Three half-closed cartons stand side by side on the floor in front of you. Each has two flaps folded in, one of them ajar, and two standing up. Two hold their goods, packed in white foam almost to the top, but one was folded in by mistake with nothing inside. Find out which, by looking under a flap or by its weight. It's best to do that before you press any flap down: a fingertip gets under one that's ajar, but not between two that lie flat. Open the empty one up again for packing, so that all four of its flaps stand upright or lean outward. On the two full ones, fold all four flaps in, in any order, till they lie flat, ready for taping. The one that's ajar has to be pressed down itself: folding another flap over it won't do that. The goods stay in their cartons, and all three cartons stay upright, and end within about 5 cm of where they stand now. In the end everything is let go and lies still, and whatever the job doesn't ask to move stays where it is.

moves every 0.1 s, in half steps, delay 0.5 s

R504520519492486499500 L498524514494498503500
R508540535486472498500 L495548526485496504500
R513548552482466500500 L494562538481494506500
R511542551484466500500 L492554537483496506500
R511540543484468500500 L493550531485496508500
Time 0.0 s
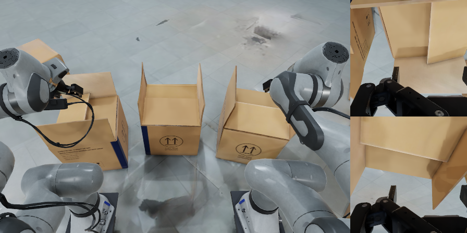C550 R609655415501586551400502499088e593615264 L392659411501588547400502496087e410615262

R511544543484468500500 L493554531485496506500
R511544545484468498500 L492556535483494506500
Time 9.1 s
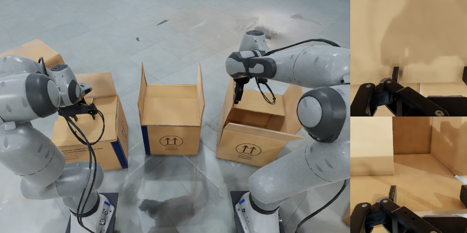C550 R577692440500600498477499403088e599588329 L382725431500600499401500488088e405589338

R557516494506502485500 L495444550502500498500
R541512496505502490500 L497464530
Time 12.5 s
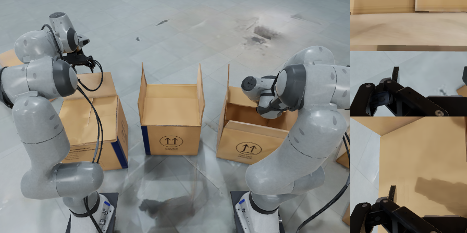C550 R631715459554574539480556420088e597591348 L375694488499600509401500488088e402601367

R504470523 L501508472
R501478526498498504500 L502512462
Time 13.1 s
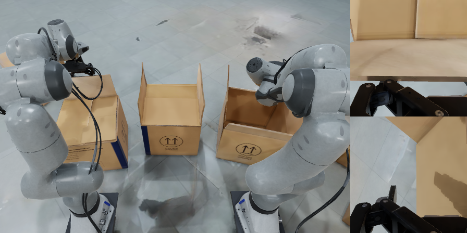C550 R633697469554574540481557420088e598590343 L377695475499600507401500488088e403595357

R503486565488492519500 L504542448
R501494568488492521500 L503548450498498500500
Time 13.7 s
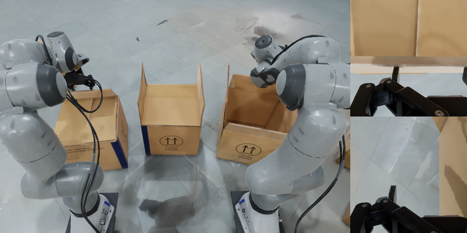C550 R635689487540585535479546414088e597593355 L379705456500600503401500488088e404591347

R498478538495496512500 L501548468
R497444506 L501536470
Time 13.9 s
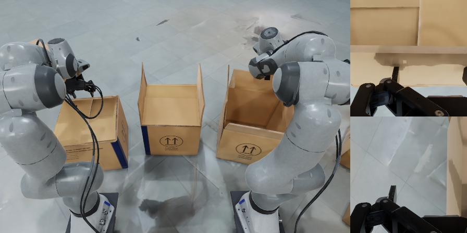C550 R635689493535588533478542412088e597595360 L379709453500600501401501487088e404591347

R496430485 L501528472
R499464490 L502516480
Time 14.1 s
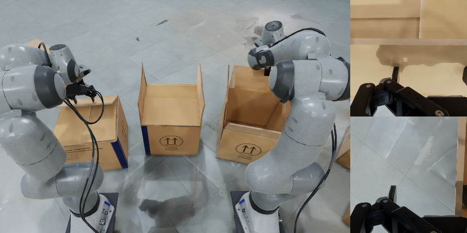C550 R635689499527591531478537410088e599599366 L380715449500600501401500488088e404591347

R500484500 L499508494
R500478500 L498506500
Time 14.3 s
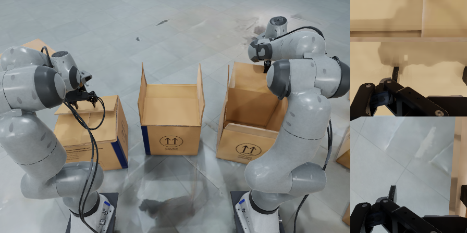C550 R635689505522593529478534409088e599601370 L380720445501600500401501488088e404591347

R498468498 L498510500
R499476494 L498512500
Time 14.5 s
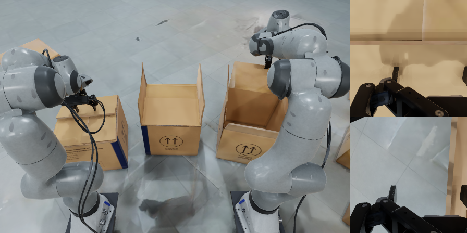C550 R635680503522593530478534409088e600600369 L381723442501600500401501488088e404591347

R498486498 L500508500
R498488500 L500506500
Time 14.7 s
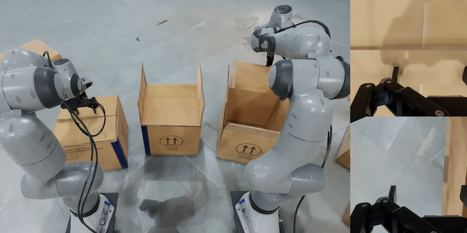C550 R635679503522593529478534409088e599599367 L381724441500600500401501488088e404591346

R498486498 L500506500
R498488498 L500508500
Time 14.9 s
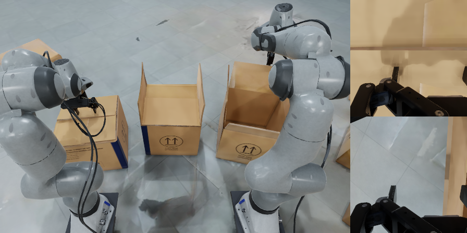C550 R635674503522593529478534409088e599599367 L381724441500600500401500488088e404591347

R498488498 L500506500
R498490498 L500506500
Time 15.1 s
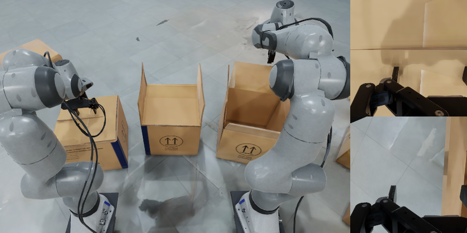C550 R635672503522593529478534409088e599599366 L381725441500600500401500488088e404591347

R498496498 L500506500
L500506500
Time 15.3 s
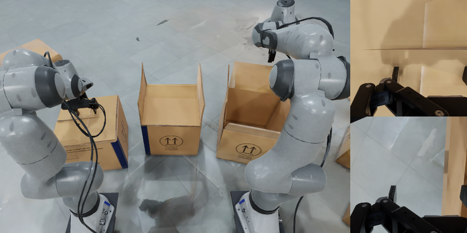C550 R635671503522593529478534409088e599599366 L381726441500600500401500488088e404592348

R498504500 L500506500
R498504500 L500506500
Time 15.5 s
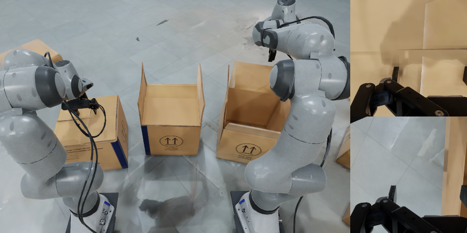C550 R635669502522593529478534409088e599598365 L381726441500600500401500488088e404592348

L500506500
L500506500
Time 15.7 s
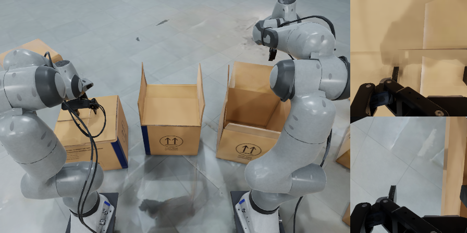C550 R635669502522593529478534409088e599598365 L381726441500600500401500488088e404592348

L500506500
L500506500
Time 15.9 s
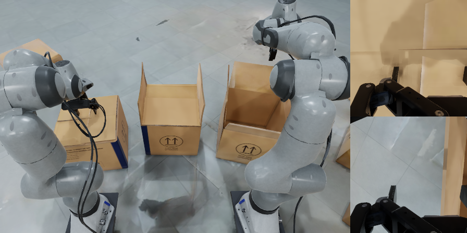C550 R635669502522593529478534409088e599598365 L381726441500600500401500488088e404592348

L500506500
L500506500
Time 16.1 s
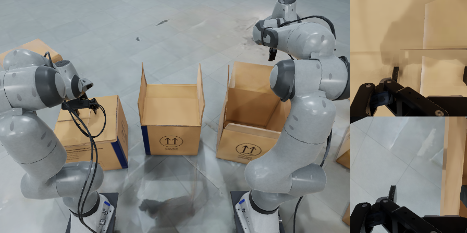C550 R634669502521593529478534409088e599598365 L381726441500600500401500488088e404591347

L500506500
L500506500
L500506500
R483500494500498502500 L499478490
R465502488 L500450478
R456500481498498502500 L499428468
R458500479 L500428466
R462502480496498500500 L499438470
R460502482 L501440472
R460500482496500502500 L499436470
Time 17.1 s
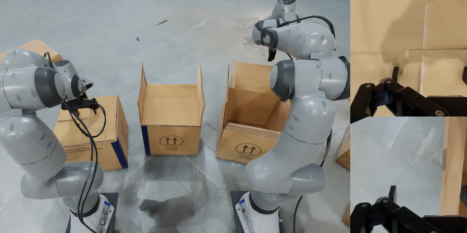C550 R631670501520593529478533408088e599598364 L381722440501600501401501488088e404590343

R460500480 L497436468
R460500480496498502500 L499436470
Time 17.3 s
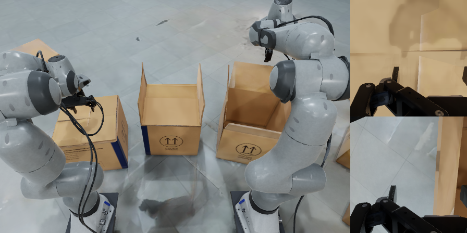C550 R626670500520594529479533408088e598597362 L381714436501600501401501488088e405589336

R460500482 L499436470
R460500482498500502500 L499436470
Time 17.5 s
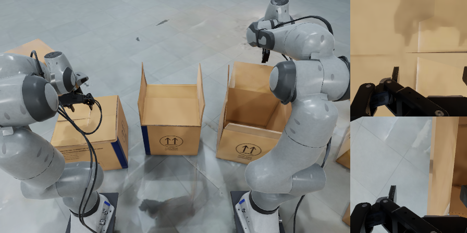C550 R622670498519594528480532407088e597596361 L381707434501600501401501488088e406588330

R460502482498500500500 L497436470
R460502480496498500500 L499436470
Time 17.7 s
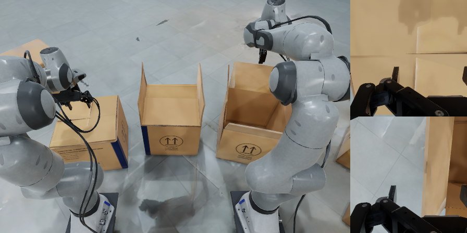C550 R616670496518595526480530407088e596595359 L381699430501600501401501488088e407588322

R460500480 L499436472
R462498482496500502500 L499434472
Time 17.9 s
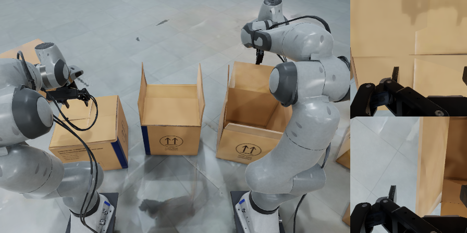C550 R613670495517595526481529406088e595595358 L381694428501600501401501488088e408588317

R462500480 L499434472
R460500482498498502500 L499436470
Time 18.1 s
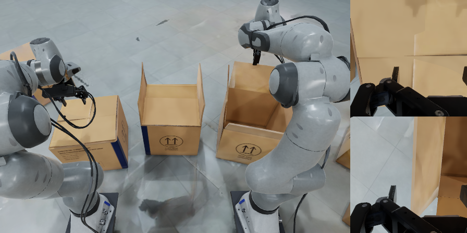C550 R609671493517595525481528406088e595594357 L381687425501600501401501488088e408588312

R458500481 L499436470
R452500479496498502500 L498464482
